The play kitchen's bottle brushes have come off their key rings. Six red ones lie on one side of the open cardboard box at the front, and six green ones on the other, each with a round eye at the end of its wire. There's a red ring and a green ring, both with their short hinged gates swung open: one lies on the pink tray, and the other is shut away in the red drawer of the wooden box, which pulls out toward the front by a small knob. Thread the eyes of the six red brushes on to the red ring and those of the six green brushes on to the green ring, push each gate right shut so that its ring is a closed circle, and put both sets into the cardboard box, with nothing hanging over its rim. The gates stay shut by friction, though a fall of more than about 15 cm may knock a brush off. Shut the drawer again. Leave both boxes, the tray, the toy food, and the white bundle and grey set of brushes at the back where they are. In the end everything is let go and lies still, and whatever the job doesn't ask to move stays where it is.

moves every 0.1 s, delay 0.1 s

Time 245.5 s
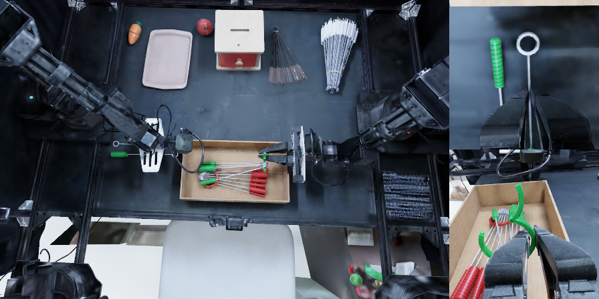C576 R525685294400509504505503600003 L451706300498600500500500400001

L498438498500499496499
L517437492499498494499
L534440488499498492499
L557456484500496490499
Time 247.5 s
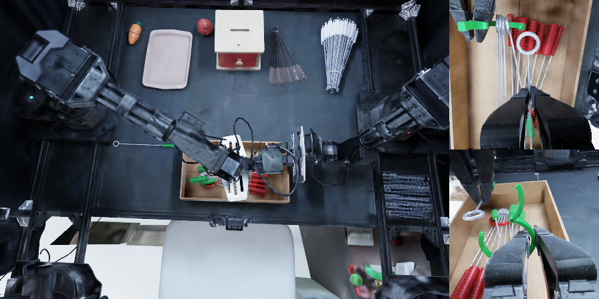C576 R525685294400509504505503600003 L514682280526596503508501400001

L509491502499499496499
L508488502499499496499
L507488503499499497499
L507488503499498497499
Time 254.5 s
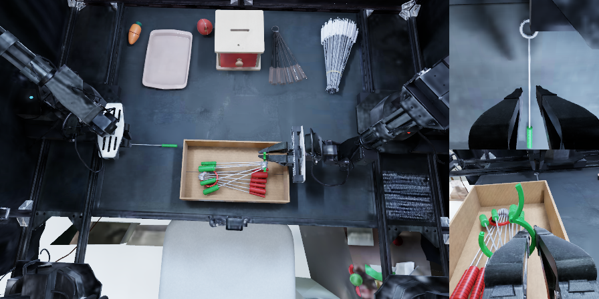C576 R525685294400509504505503600003 L430700308503600498503502600013

L493506502502501503500
L495504502501500503500
L497502501
L498501501
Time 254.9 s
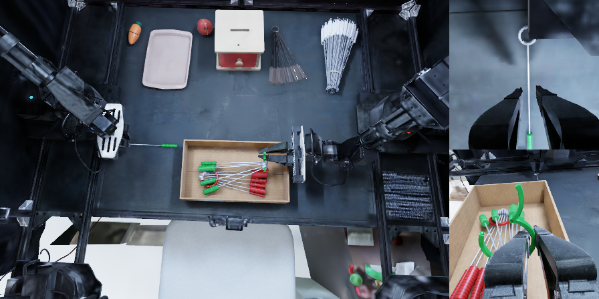C576 R525685294400509504505503600003 L429701308501600499504501600013

hold
hold
hold
L501505500
L501510500
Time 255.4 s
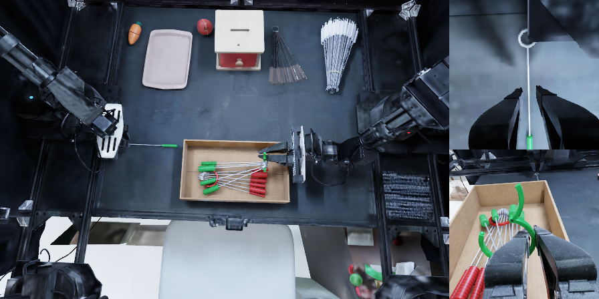C576 R525685294400509504505503600003 L428701308500600499504501600013

L501513501
L501513501
L501513501500501500500
L502512501
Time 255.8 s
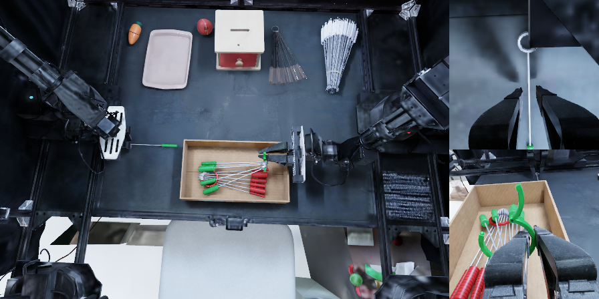C576 R525685294400509504505503600003 L428706308500600499505501600013

L502508501
L501503501
hold
hold
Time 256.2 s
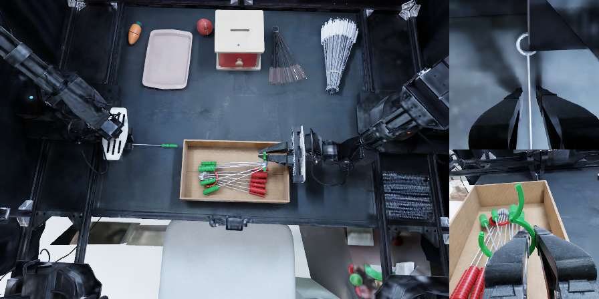C576 R525685294400509504505503600003 L429708308500600499505501600013

hold
L500501501500500499487
L500501501500500499487
L500501501501500500495
hold
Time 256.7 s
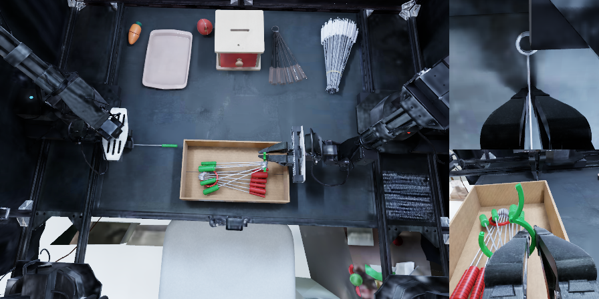C576 R525685294400509504505503600003 L429708308500600499505501600001

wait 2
L504498499
L508496497
L510489494
L512482492
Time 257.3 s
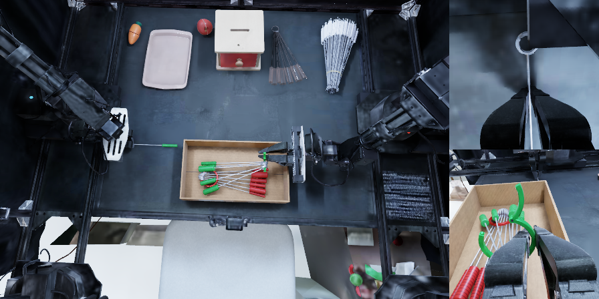C576 R525685294400509504505503600003 L429708308499600500506500600001

L508466491
L506451489
L503441489498497499499
L502437489498494500499
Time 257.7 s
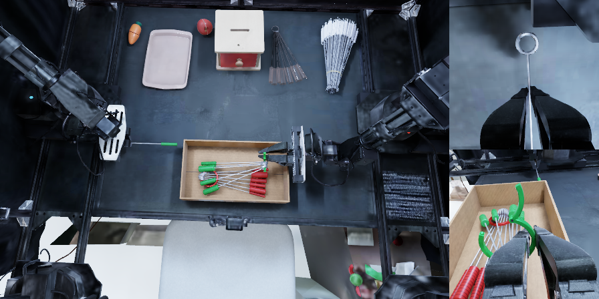C576 R525685294400509504505503600003 L430694306498600501505499600001

L518448488499475499499
L533460485499458496499
L546474484499447494499
L552483485499444493499
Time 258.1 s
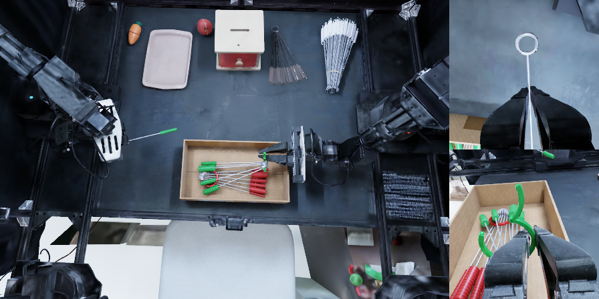C576 R525685294400509504505503600003 L436681302498600501469499595001

L554488485498444492499
L556488485497444491499
L558488485496444490499
L559488485496444490499
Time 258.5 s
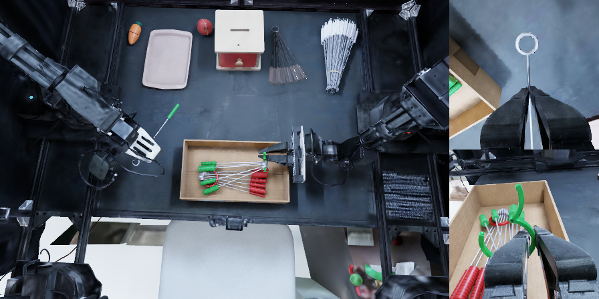C576 R525685294400509504505503600003 L455678297505600502409503542001

L559487484494444490499
L560486484493445490499
L561485484492445489499
L561484485492445488499
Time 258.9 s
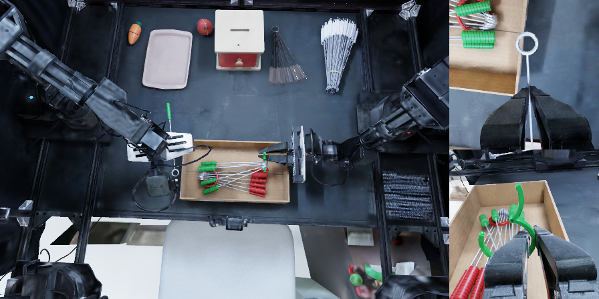C576 R525685294400509504505503600003 L471677292510599503403511480001

L561483485491445488499
L561482485490445487499
L561482486489445487499
L561481486488445487499
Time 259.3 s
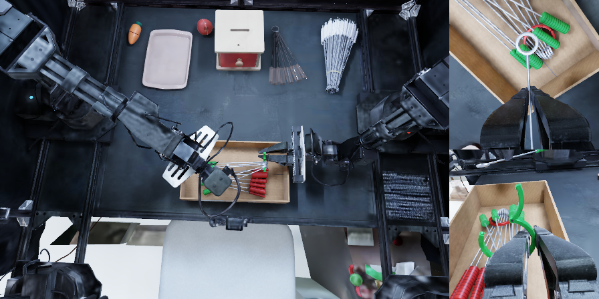C576 R525685294400509504505503600003 L492676285518598505450514415001

L560481487488447487499
L559480488488449486499
L546486491491464489499
L534490494493479491499
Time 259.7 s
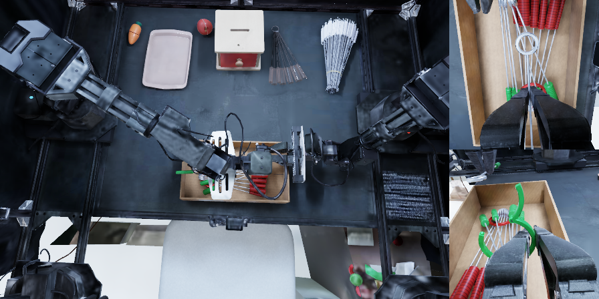C576 R525685294400509504505503600003 L509676281523597507510505401001

L524494497496490493499
L519495499497494493499
L516496499498497494499
L515496499498499494499
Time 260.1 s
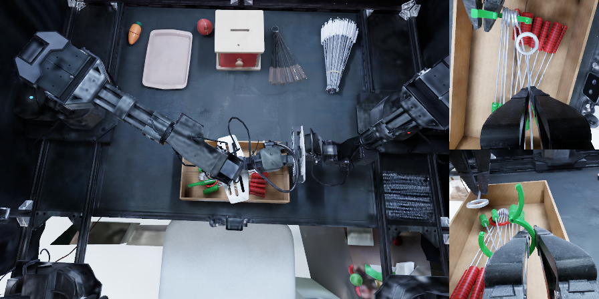C576 R525685294400509504505503600003 L513680280524597507519502402001

L514497500499499495499
L514497500499499494499
L512492500499499494499
L510487500498499495499
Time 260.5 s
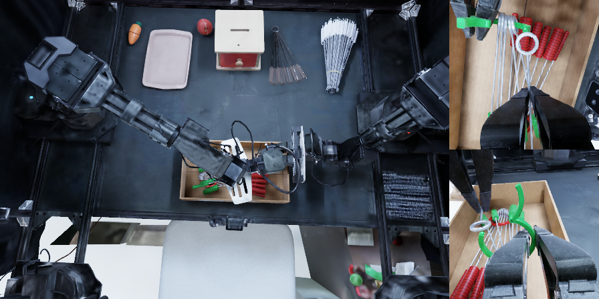C576 R525685294400509504505503600003 L515684280525597507519502402001

L508486501499499495499
L508486501499499495499
L508485502499499495499
L508485502499499495499
L508486502499499496499
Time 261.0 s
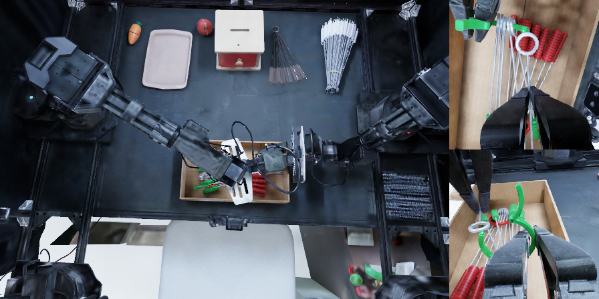C576 R525685294400509504505503600003 L515684279526596507520501402001

L506487502499500497499
L504488500
L501491497
L500493497
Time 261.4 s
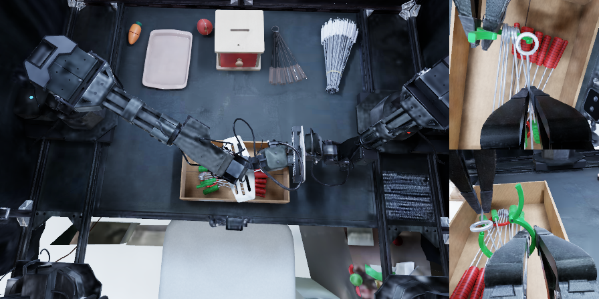C576 R525685294400508505505503600003 L517683280528596507521501402001

L500496497
L499499497
hold
hold
